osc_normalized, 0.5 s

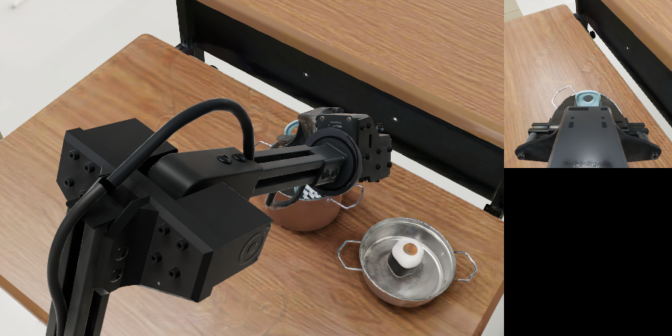R 414 67 96, 36 64 -68, 87 -49 1, 28. Camera 24 -156 613, 50 37 -78, 60 -80 0

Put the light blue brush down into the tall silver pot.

[0.002, -0.001, -0.075, 0.000, 0.004, 0.001, 0.44]
